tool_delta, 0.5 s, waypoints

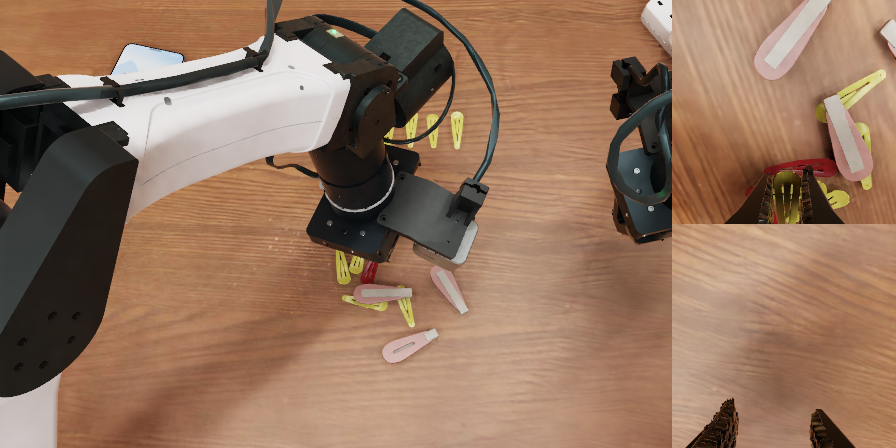R 231 602 296, -3 99 16, 98 0 22, 35. L 3 658 301, 16 99 -5, -41 2 -91, 12. Camera 699, -5 90 44, 100 6 0

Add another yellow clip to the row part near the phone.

R500500500500500500501 L505495482506502501488
